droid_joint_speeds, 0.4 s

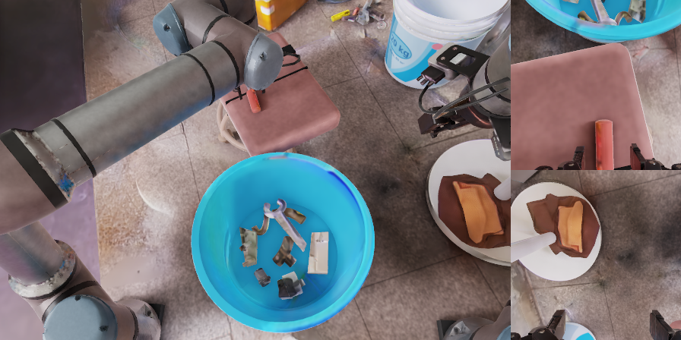R joints -38 -59 -115 -90 72 43, 353 -286 350, 31 -12 -94, -12 98 -16, 87. L joints 51 -74 88 -103 -91 -56, 544 106 230, -1 0 -100, -29 96 0, 51. Camera -2 -11 874, 45 13 -88, 6 -99 -11

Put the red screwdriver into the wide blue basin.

[0.00, 0.00, 0.00, 0.00, 0.00, 0.00, 0.00, 0.00, 0.00, 0.00, 0.00, 0.00, 0.00, 0.43]
